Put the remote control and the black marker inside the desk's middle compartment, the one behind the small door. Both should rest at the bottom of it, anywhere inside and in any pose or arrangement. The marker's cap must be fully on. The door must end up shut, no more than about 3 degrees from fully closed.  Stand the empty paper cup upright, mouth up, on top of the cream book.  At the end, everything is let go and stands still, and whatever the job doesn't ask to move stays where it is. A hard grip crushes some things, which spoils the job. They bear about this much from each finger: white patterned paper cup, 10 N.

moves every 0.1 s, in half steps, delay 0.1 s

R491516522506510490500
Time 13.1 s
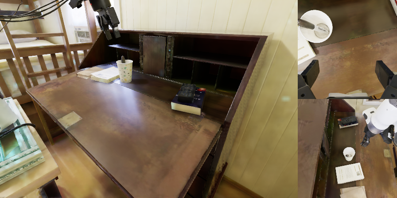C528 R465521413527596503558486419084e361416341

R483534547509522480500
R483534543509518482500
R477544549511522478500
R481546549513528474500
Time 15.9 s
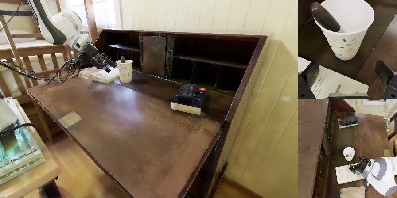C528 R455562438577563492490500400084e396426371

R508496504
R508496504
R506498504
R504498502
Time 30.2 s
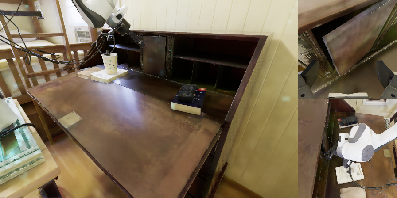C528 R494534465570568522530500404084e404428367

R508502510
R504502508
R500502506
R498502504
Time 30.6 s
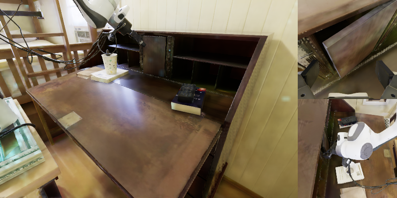C528 R496534466569568523531501405084e405429367

hold
hold
hold
hold
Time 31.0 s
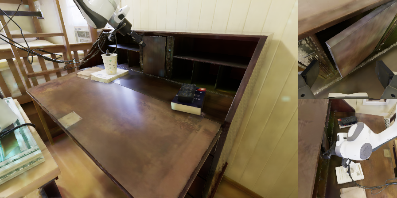C528 R496534467569569523531501405084e405429367

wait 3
R510498494
R520498489
R526498483
R529498481
R519500475
R511500472
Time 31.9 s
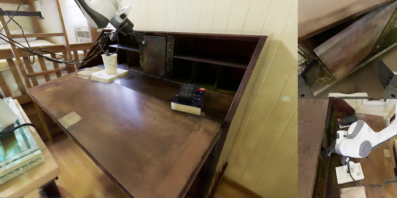C528 R499534464569568522530500405084e406429367

R497500464
R487498456
R480498435496498500500
R473494417496498502500
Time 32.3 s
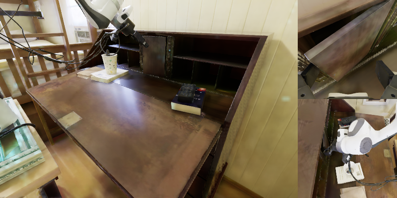C528 R499535462568569524531502405084e405429366

R473490397494498506500
R474488381492498508500
R481488397492500506500
R487488394492502508500
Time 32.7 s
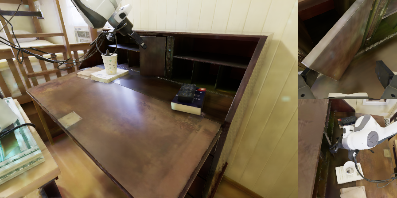C528 R497535454565572525533502406084e402426362

R487488396492500510500
R485492402492498512500
R495492396492498510500
R503494394492498510500
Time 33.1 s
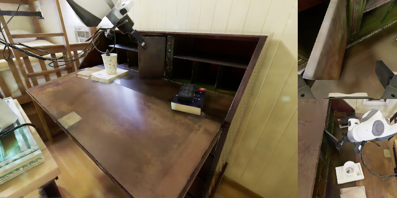C528 R498534439560577523533502406084e396423358

R505494402494496508500
R517496403494496508500
R525498407494496506500
R526498417494496506500
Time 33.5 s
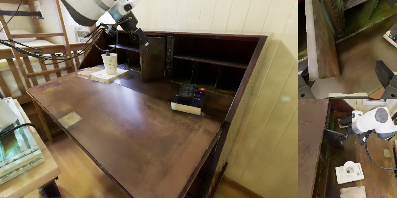C528 R502533426556580522535502406084e394421355

R528500429496496504500
R522500443496494502500
R519502457496494502500
R513504470496496504500
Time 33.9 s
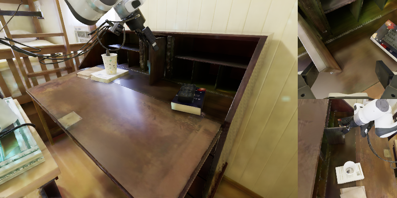C528 R509532416554581521536501407084e394421353

R503508482
R502510488
R502512492
R506512492
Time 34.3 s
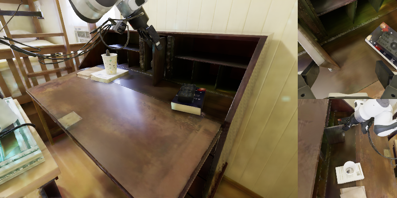C528 R512531412554582522537501407084e394421353

R508512494498496504500
R512510494
R514510496
R510510498
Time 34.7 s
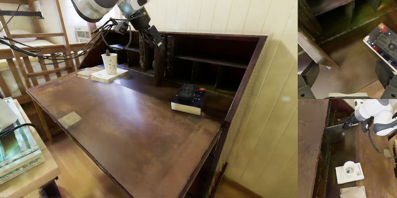C528 R514531410553582522537500407084e395421352

R504510502
R500510504
R496510506
R496508506
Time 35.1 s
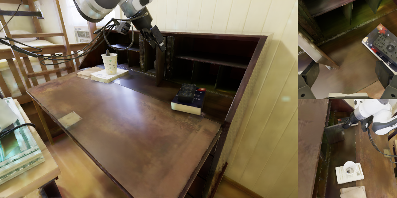C528 R515531410553582522538500407084e396422352

R496508504
R498506500
R498504498
hold
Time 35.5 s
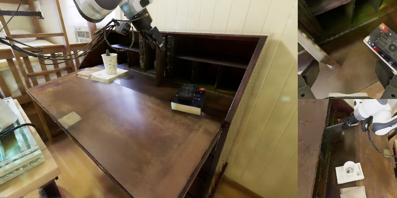C528 R515532411552582522538501408084e397422352

hold
hold
hold
R494500488498496502500
R485500476496492506500
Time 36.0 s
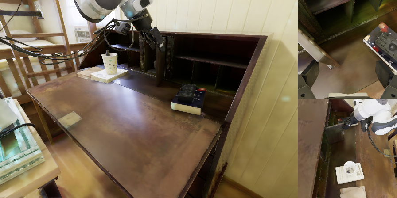C528 R514532410551583522538501408084e397422351

R489504466494484510500
R493506458492476512500
R506514448490466510500
R520518441492458508500
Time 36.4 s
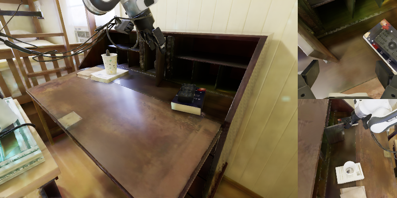C528 R514533406544586524546501411084e397422350

R538526437496454502500
R550534434502452498500
R543530453504466498500
R545534453510468496500
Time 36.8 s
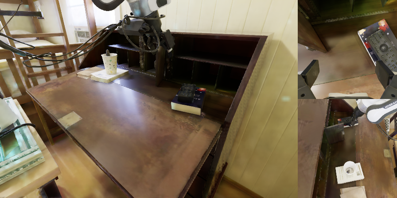C528 R518536396537588530564499423084e400423343

R545536453512466494500
R539530459512470494500
R540534449514470492500
R542538445518470491500
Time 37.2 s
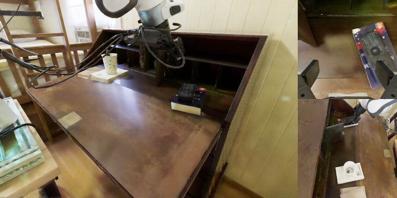C528 R522541389533586538575500433084e407428333

R538538447518472491500
R542542441520472489500
R542544439520472489500
R540544443520474489500
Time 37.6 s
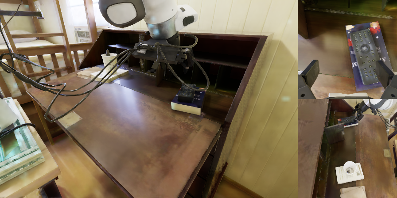C528 R528546378530581549584501446084e412436317

R531536459516480492500
R527532469514482494500
R521530477510484494500
R519526477508484494500
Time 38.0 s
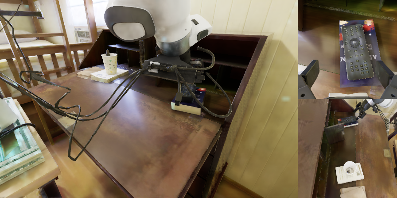C528 R532550371528576558589502454084e415446305

R515526478506486496500
R511524480504488496500
R509524482504490498500
R506524486502492498500
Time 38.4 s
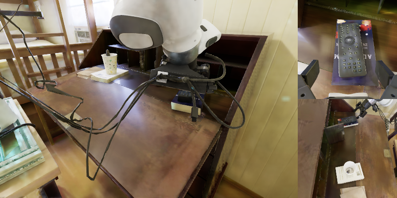C528 R535552367527572564592501460084e417452299

R504524486502492498500
R504526486500492498500
R502524488500492498500
R500522492
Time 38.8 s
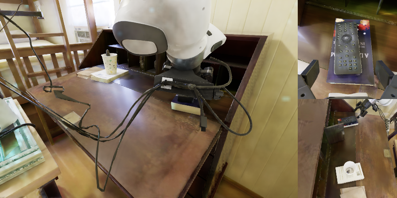C528 R536553365526570566593501463084e417456297

R496520496
R494520498
R492518498
R494516498
